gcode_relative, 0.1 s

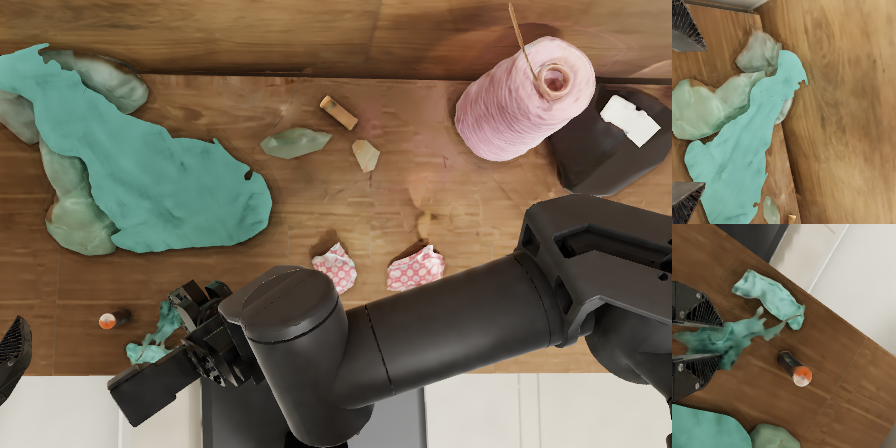R 236 179 47, -1 49 -87, 87 44 24, 25. L 270 341 208, 79 -20 -58, -26 -96 -4, 108. Camera 306 -3 708, 7 -4 -100, -1 -100 4

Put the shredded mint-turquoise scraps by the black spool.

T1 G91 G1 X-0.7 Y-0.8 Z-3.2 A0.0 B0.1 C-0.1 S39.8
